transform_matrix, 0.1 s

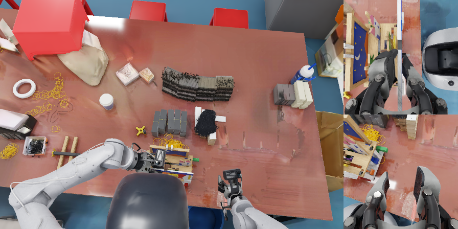R 353 -277 204, 80 27 -54, 26 -96 -10, 42. L 343 10 257, -1 -71 -70, -100 4 -2, 6. Camera 58 -50 1396, 44 2 -90, 8 -100 1
right matrix: 0.544 0.256 0.799 0.353 0.059 -0.961 0.268 -0.277 0.837 -0.099 -0.539 0.204; gripper: 0.042
left matrix: -0.039 -0.999 -0.014 0.343 -0.702 0.037 -0.711 0.010 0.711 -0.018 -0.703 0.257; gripper: 0.006

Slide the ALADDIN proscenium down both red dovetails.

right matrix: 0.574 0.253 0.778 0.355 0.072 -0.963 0.260 -0.286 0.816 -0.094 -0.571 0.200; gripper: 0.044
left matrix: -0.034 -0.999 -0.018 0.342 -0.703 0.037 -0.710 0.010 0.710 -0.012 -0.704 0.252; gripper: 0.000
